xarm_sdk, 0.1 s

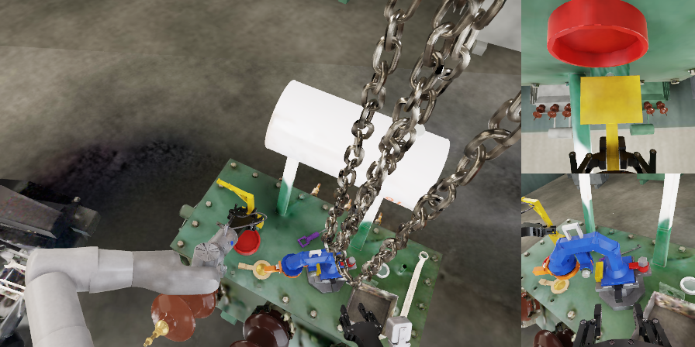R 404 -126 170, 71 58 -41, 55 -81 -19, 39. L 559 228 118, 86 -3 -50, 4 100 0, 14. Camera 149 0 1107, 47 22 -86, 43 -90 0
right.set_servo_cartesian([403.7, -126.2, 169.7, -154.7, -62.9, 11.2])
right.set_gripper_position(475)
left.set_servo_cartesian([558.9, 227.5, 117.6, 179.8, 59.9, 177.5])
left.set_gripper_position(170)

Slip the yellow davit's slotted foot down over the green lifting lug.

right.set_servo_cartesian([403.5, -126.2, 169.6, -154.5, -62.9, 11.0])
right.set_gripper_position(489)
left.set_servo_cartesian([557.7, 227.4, 105.7, 179.5, 59.6, 177.2])
left.set_gripper_position(0)
